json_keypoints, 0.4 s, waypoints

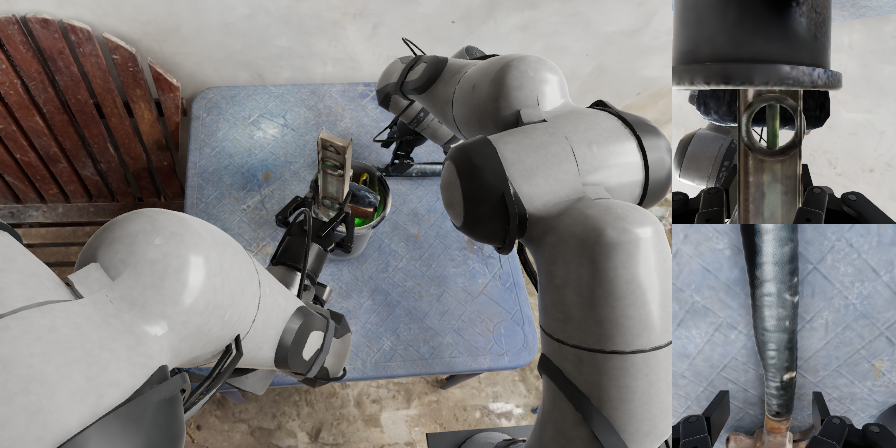R 675 -219 61, 3 34 -94, -100 8 0, 68. L 469 -69 276, 89 -45 -7, 45 89 -1, 48. Camera 78 -11 1005, 42 -7 -91, -7 -100 5
{"right": {"points": [671.2, -259.6, 173.5, 718.4, -222.7, 60.7, 631.0, -215.4, 60.6]}, "left": {"points": [362.1, -15.1, 283.9, 484.4, -38.5, 275.7, 453.9, -99.2, 276.4]}}

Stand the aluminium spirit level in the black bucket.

{"right": {"points": [668.7, -256.2, 147.9, 715.8, -219.2, 35.2, 629.0, -212.1, 34.9]}, "left": {"points": [361.6, -14.8, 284.1, 487.2, -31.4, 276.3, 450.0, -105.6, 276.4]}}
